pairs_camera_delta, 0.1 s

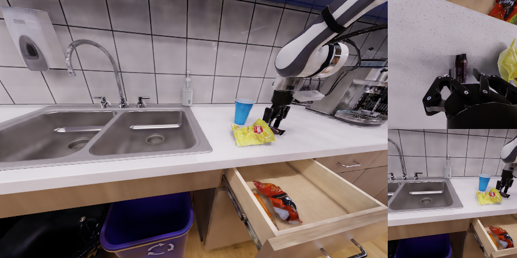R 360 -7 568, -5 90 44, -89 16 -43, 67. Camera 441, 5 -89 -46

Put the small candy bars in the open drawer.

position x=-2 y=+1 z=+10 rotation rx=+1.2 ry=+0.0 rz=+0.2
